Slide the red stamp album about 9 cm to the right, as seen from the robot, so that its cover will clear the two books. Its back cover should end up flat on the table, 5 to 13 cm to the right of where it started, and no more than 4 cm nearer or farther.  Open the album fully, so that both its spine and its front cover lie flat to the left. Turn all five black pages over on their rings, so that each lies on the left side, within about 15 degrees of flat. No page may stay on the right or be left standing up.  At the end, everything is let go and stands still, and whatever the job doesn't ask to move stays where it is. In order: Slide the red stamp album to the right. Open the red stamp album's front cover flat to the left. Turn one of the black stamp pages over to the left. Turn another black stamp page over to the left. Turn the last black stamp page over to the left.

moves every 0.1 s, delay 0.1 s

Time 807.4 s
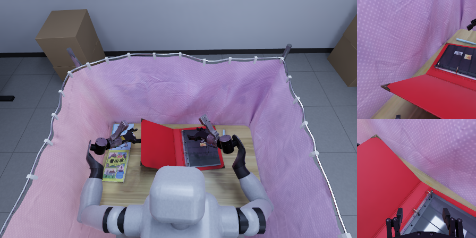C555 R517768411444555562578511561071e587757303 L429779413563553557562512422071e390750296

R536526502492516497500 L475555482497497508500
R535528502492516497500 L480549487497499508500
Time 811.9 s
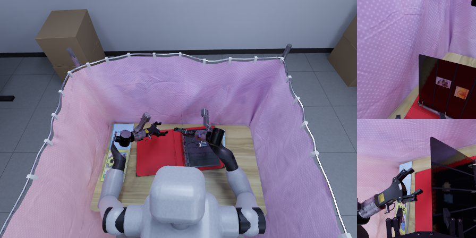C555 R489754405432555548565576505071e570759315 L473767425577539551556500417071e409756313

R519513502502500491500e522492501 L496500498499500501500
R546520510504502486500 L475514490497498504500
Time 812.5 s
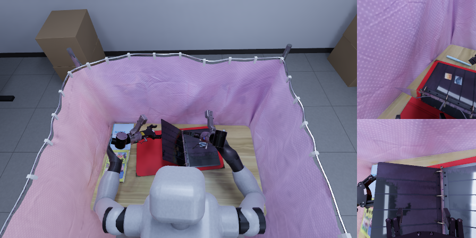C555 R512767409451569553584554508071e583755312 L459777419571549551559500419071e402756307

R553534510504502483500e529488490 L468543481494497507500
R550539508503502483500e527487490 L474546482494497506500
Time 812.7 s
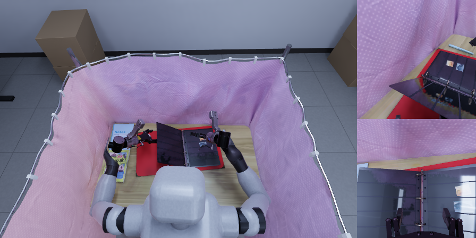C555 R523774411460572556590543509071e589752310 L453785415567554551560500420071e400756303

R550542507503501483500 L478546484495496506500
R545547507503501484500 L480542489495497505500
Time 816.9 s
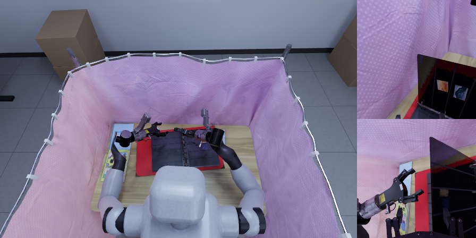C555 R489754405432555549565576505071e579754317 L473767424576539551556500417071e409756313

R519512502502500491500 L495499499500500501500
R545519509504501486500 L475513491497498504500
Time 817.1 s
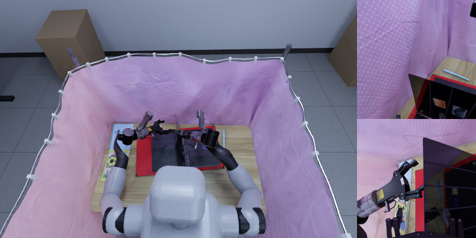C555 R491757404435559549569572505071e579753317 L473767424576540551555500417071e409756314

R552524511504501484500 L465519485496497505500
R554527510504501483500 L459528483496497506500
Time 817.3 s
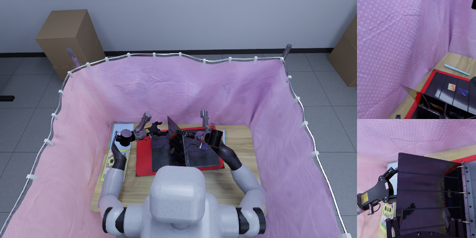C555 R502762406443564551577563507071e584752316 L467771422574544551557500418071e406756311

R554529510504501483500 L460533481495497507500
R554532510504502483500 L464539481494497507500
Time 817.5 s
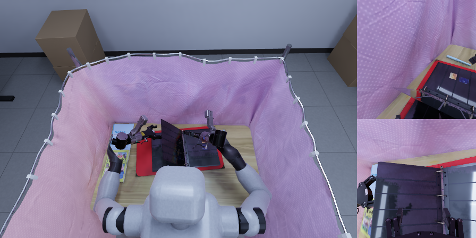C555 R510766408449568553583556508071e588750315 L461776419572547551558500419071e403756308

R553535509503502483500 L468541481495497507500
R550539508503501484500 L474544482495497506500
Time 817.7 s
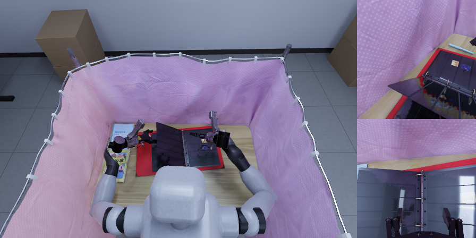C555 R523774411461573556590542508071e593749312 L453786415567554551560500420071e400756303

R549541508503501484500 L478546484495497506500
R545548505502501483500 L478540490496498505500
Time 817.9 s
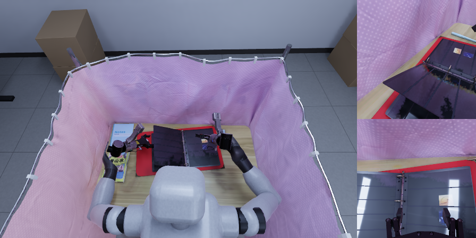C555 R533782413470575559595531509071e596747310 L448795412564558551562500422071e399756300

R541552505502501483500 L478535496497498503500
R527549502502501486500 L471520498
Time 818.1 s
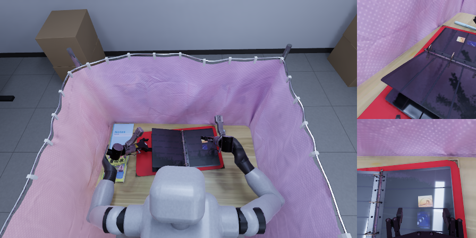C555 R542792415480577561598519509071e597747308 L444802411562561550563500422071e398756299

R516543500502501489500 L467509497
R505530498500500495500 L471504498
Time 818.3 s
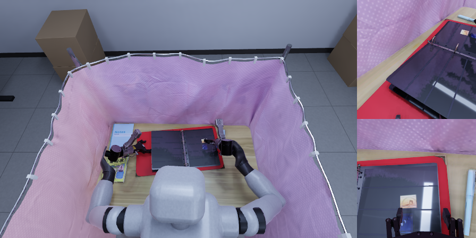C555 R545798415486577562599512508071e598747307 L440804410561561550563500422071e398755298

R500519498 L480507499
R499508501e495506497 L491506499
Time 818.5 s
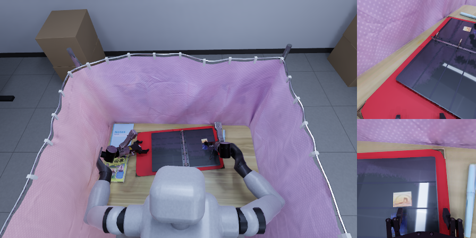C555 R546804414488578562599509508071e597748307 L435805410561561550563500423071e396754298

R499505500e496505497 L496504500
R498504499 L499502500
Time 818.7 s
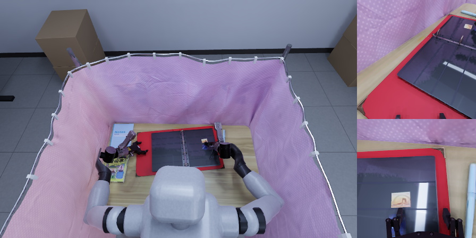C555 R546805415488578562599509508071e596749307 L433807410561561550564500423071e396754298

R500503500 L500502500
hold
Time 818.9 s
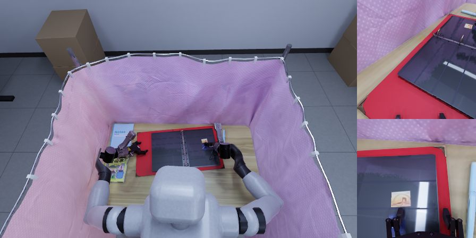C555 R546806415488578562599509508071e596749306 L433807410561561550564500423071e396754298

hold
hold
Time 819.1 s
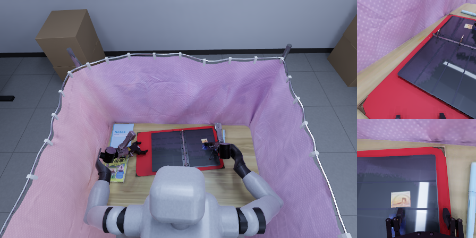C555 R546806415488578562599509508071e596749306 L433807410561561550564500423071e396754298

hold
R494501499 L501502500
R489500498 L502503500
R487500497 L503503500
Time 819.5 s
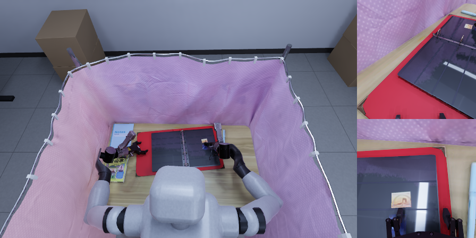C555 R545806415489578562599509507071e595750307 L433807410561561551564500423071e396754298

R486500497 L503504500
R491496498500499503500 L503504499
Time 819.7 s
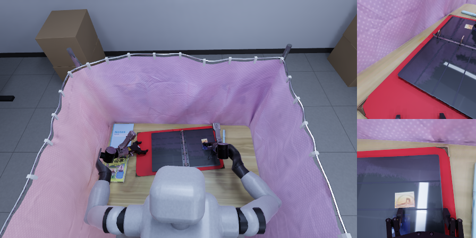C555 R543806414489578562599509507071e594750307 L434807411561561551564500423071e397755299

R494491498500499505500 L502503498
R493475498499499512500 L502503498
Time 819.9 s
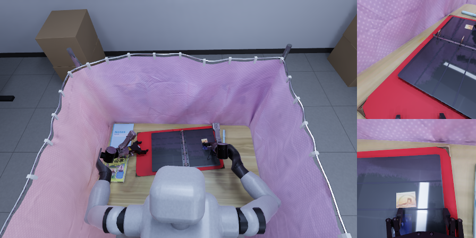C555 R543805414487577562599511507071e595750306 L434807411561561551564500423071e397755299

R492462498498499518500 L502503498
R487450499497498521500 L502503498
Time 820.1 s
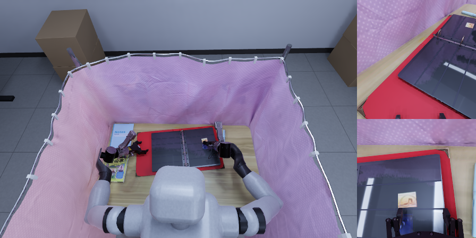C555 R543798414478576561597523506071e597749306 L434807411561561551564500423071e397755299

R482444498496497522500 L502503498
R471441498496497523500 L507489499500501499500
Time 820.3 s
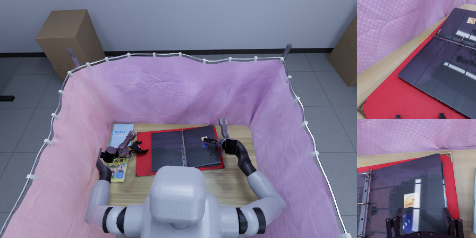C555 R541788414467575558593537505071e598748306 L434807411561561551564500423071e397755299

R464441497496496523500e492501510 L512474499501502497500
R467446497497498519500 L522459505504503495500
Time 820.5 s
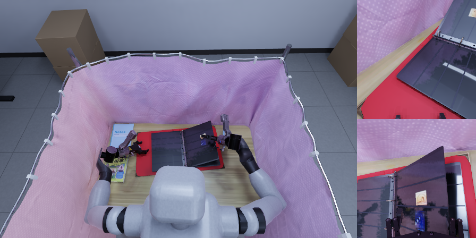C555 R535780413456571555587550506071e598747307 L436805410562560550563499422071e397755298

R466448495497498517500 L526454510505503495500
R461454493498498515500 L535454513505503494500
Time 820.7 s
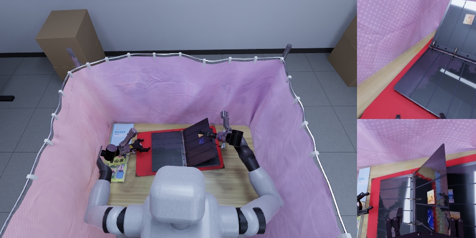C555 R526768411443565551577563505071e595748309 L442795412566556550561499421071e397755299

R459458493499498514500 L538456515505503494500
R453467490499498511500 L541459517506503494500
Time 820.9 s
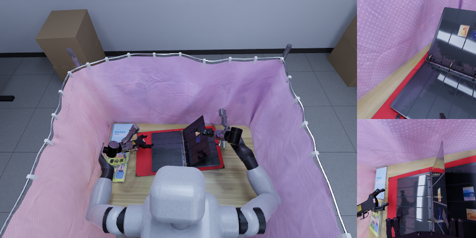C555 R518760410437560549570571505071e593749311 L449787414569552550560499420071e399755302

R450473490499499508500 L542461518506503494500
R445481488500499505500 L544462518505503494500
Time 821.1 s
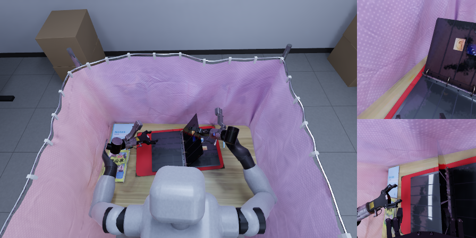C555 R509756408433557549566575503071e589750313 L457780418572547551558499419071e402756306

R443487488 L545462518505503494500
R447495488 L541466516505503495500
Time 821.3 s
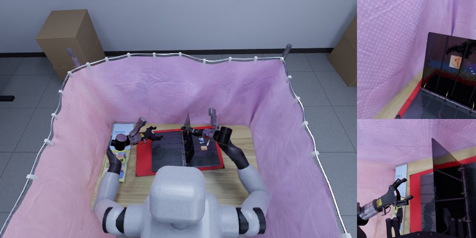C555 R498754406433556549565576503071e583752316 L466773421574543551557499418071e406756310

R452498489 L536471515504502495500
R488506496502499495500 L514487507501501498500
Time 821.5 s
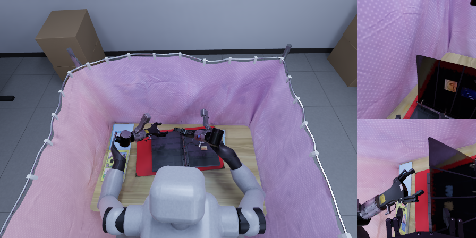C555 R488754404432555549565576504071e579753318 L473767424577539551556500417071e409756313

R520512502503499490500 L495499499499500501500
R546520509504501485500 L474512491498498504500
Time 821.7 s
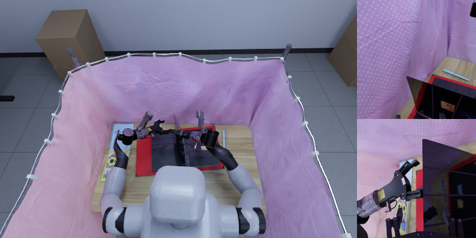C555 R491757404435559549570572506071e580753318 L473767424577540551555499417071e409756314

R553523511504501484500 L464519486497497505500
R556526511504502483500 L459528482496497506500
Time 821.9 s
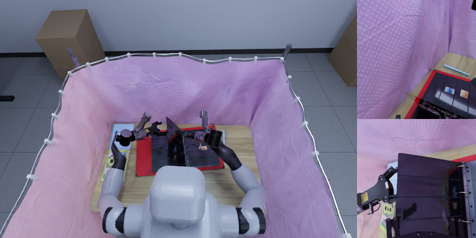C555 R498760406441563550575565507071e583752317 L469770423575542551557500418071e407756312

R556529511504502483500 L460532481495497507500
R554532510504501483500 L464538481495497507500
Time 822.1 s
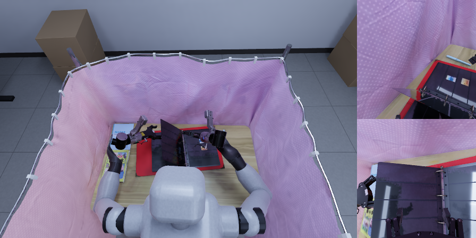C555 R509766408449568553583556508071e588750315 L461776419572547551558500419071e403756307

R553535509504501482500 L467541482495497507500
R552538508503501482500 L474544483494497507500
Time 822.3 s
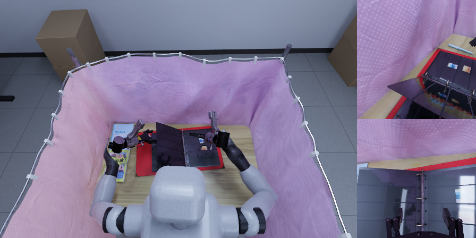C555 R523774411461573557590542509071e593748312 L453786415567554551560500420071e400756303

R550541507503501483500 L478545484495496506500
R546547507503502483500 L480539490496498504500
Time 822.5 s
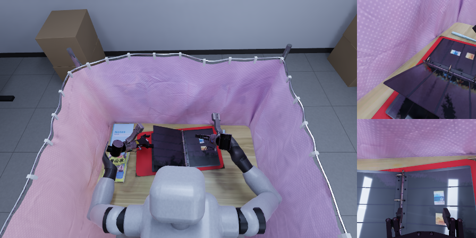C555 R530780412468575558594533509071e595747310 L449792413564557551562500421071e399756300

R542552505503502483500 L477536495497499503500
R528548502502501486500 L470519499
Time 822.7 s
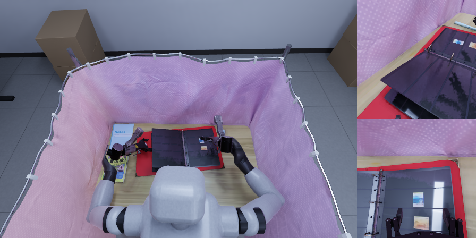C555 R541792414481576561598518508071e598747308 L444802411562561550563500422071e398756299

R517543500501501488500 L466507497
R506529499500500494500e492508498 L472503499
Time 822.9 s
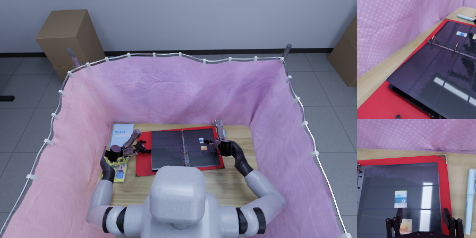C555 R546800415488577563599509508071e597748307 L438804410562561549563500422071e397755298

R499518498 L480507499
R500508500 L491506499
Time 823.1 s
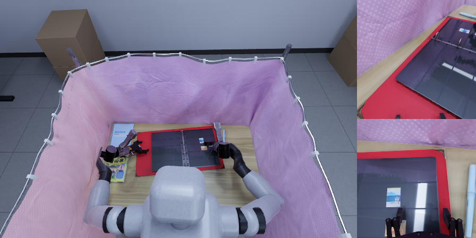C555 R545805414489578562599508508071e596749307 L434806410561561550563500422071e396754298

R501504501 L495504501
R500502501 L499501501
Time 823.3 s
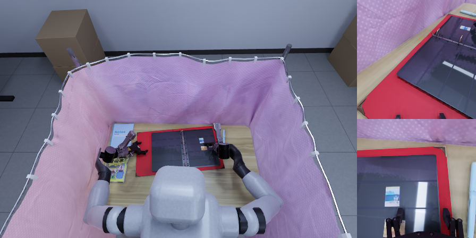C555 R546806414489578562599508508071e596749307 L433807410561561550563500422071e396754298

R500502500 L500501500
L501501500
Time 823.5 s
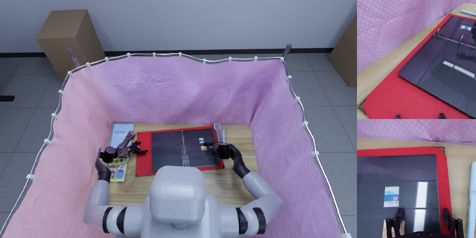C555 R546806414489578562599508508071e596749307 L433807410561561550563500422071e396754298

hold
hold
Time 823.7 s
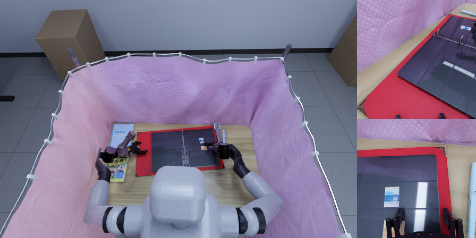C555 R546806414489578562599508508071e596749307 L433807410561561550563500422071e396754299

hold
R495500499 L501502500
R489500499 L502502500
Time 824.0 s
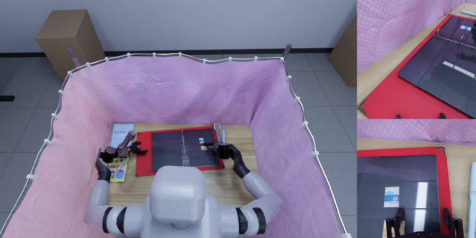C555 R545806414489578562599508508071e595749307 L433807410561561550563500422071e396754299

R486500498 L502503500
R485500498 L503504500
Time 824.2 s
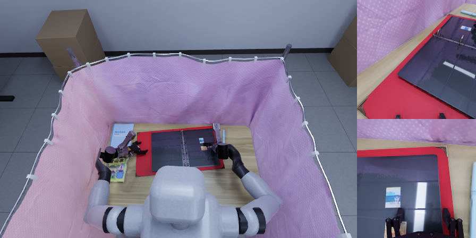C555 R544806414490578562599507507071e594750307 L433807410561561550563500422071e396754299

R490496498500499503500 L503503499
R493491498500499505500 L502503499
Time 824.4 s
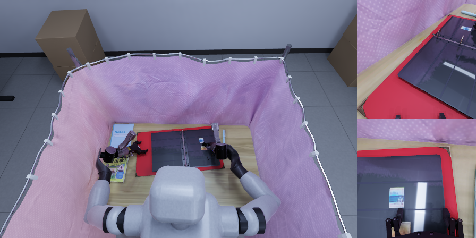C555 R543806414490578562599507507071e594750307 L434807411561561550563500422071e396754299

R492475498499499513500 L502503498
R491462498498499520500 L502503498
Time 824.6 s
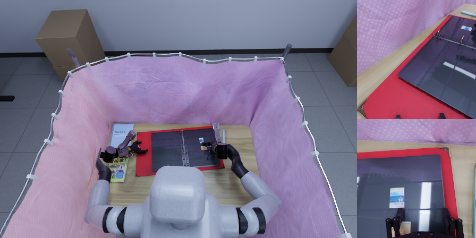C555 R543803414485577562599514506071e595749306 L434807411561561550563500423071e396754299

R486450498497498523500 L502503498
R480444498496497523500 L502503498
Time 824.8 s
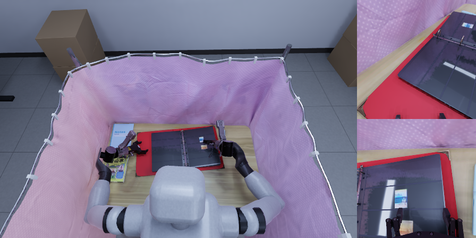C555 R543794414474576560596529505071e598748306 L434807411561561550563500423071e396754299

R471440497495496523500 L507489499500501499500
R464439497495495523500e493501510 L512474499501501497500
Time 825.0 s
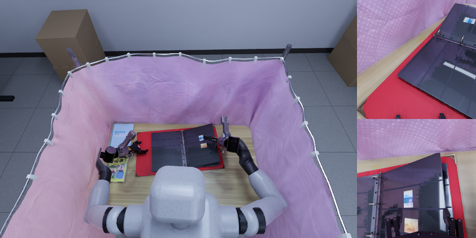C555 R539786413463574557591541505071e598747306 L434807411561561550563500423071e396754299

R469445498497498519500e492502510 L522459505504502495500
R467448496498499518500 L527453510505503495500
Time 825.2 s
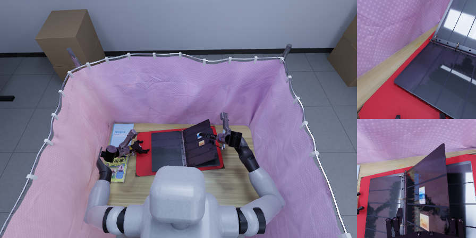C555 R531775412450569553583555506071e597747308 L438802410563559550563499422071e396754299

R461456492498498515500 L535454514506503494500
R458459492499498514500 L538455516506503494500
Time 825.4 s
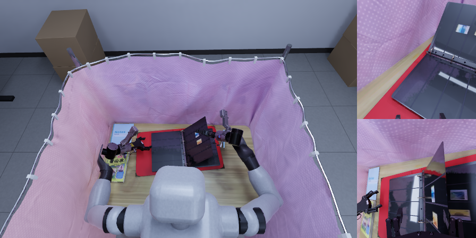C555 R522764411440562550574567504071e595748310 L445791413567554551561499420071e398755300

R453466491499498511500 L541459517505503494500
R450472490499498508500 L542459518505503494500
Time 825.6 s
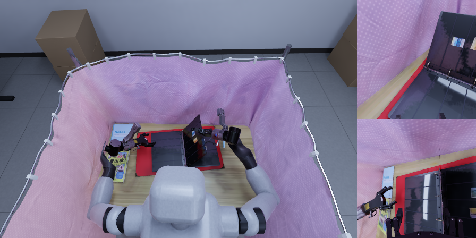C555 R516759409436559549569572504071e593749312 L451785415569551551560499420071e399755303

R445481488500498505500 L544461518505503494500
R444488488 L544462518506503494500
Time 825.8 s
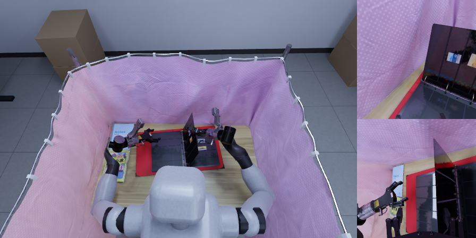C555 R503754407432556548565576504071e587751315 L461777419573546551558499418071e404756308

R448495488 L540466517505503495500
R452498488 L536470516504502495500
